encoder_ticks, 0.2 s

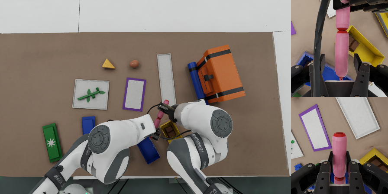R joints 10 -3 19 -133 24 146 38, 482 -87 138, 17 34 -93, -41 -83 -38, 26. L joints -23 -1 -25 -129 -30 143 1, 399 -33 147, 1 -42 -91, -39 -84 38, 56. Camera 450 -11 870, 12 1 -99, -1 -100 -1
2158,2015,2263,538,2320,3705,2482,26,1788,2039,1765,580,1702,3679,2056,56

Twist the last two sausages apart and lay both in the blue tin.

2158,2015,2263,538,2320,3705,2482,0,1781,2057,1757,576,1708,3713,2056,56
